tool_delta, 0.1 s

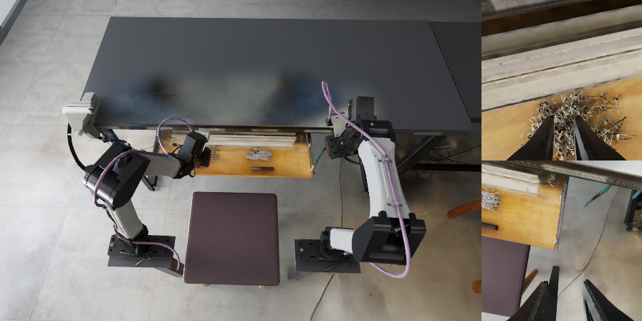R 288 766 433, -6 93 35, 98 -1 20, 27. L -150 947 528, 17 73 66, 97 0 -25, 16. Camera 977, 0 89 46, 100 1 0

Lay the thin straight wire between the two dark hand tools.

R503483535503500487499 L507499483500500500501
